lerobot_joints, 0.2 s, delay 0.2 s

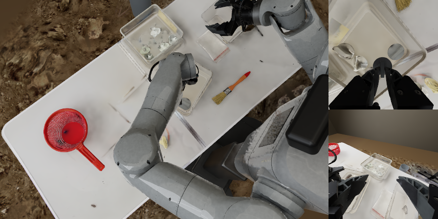R joints -118 -78 125 -135 -3 50 47, 359 -323 240, 79 16 -59, 24 -97 5, 79. L joints 19 -83 17 -79 3 33 -64, 348 -65 59, 1 0 -100, -74 68 -1, 10. Camera 204 206 1060, 13 -19 -97, -82 -57 0
{"right_j1.pos": -117.8, "right_j2.pos": -77.8, "right_j3.pos": 125.3, "right_j4.pos": -134.7, "right_j5.pos": -2.5, "right_j6.pos": 49.6, "right_j7.pos": 47.3, "right_grip.pos": 100, "left_j1.pos": 18.5, "left_j2.pos": -83.5, "left_j3.pos": 17.2, "left_j4.pos": -78.8, "left_j5.pos": 3.3, "left_j6.pos": 33.2, "left_j7.pos": -64.4, "left_grip.pos": 12}

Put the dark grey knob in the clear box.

{"right_j1.pos": -117.8, "right_j2.pos": -77.8, "right_j3.pos": 125.3, "right_j4.pos": -134.7, "right_j5.pos": -2.5, "right_j6.pos": 49.6, "right_j7.pos": 47.3, "right_grip.pos": 100, "left_j1.pos": 20.0, "left_j2.pos": -84.3, "left_j3.pos": 18.1, "left_j4.pos": -76.6, "left_j5.pos": 3.9, "left_j6.pos": 32.5, "left_j7.pos": -63.1, "left_grip.pos": 0}
